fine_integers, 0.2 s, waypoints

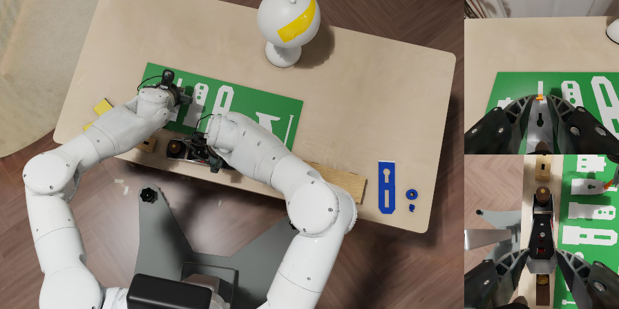R 428 20 105, 0 19 -98, 100 0 0, 50. L 612 189 48, 55 -2 -83, -5 -100 -1, 22. Camera 163 -93 1413, 20 5 -98, 20 -98 -1
42842,2023,10513,-21276,-21238,-2031,4989,61215,18907,4769,29971,-856,9072,2216

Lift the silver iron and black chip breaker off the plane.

43129,2095,10511,-21087,-21408,-2013,3818,61210,18922,4770,29968,-862,9062,2338
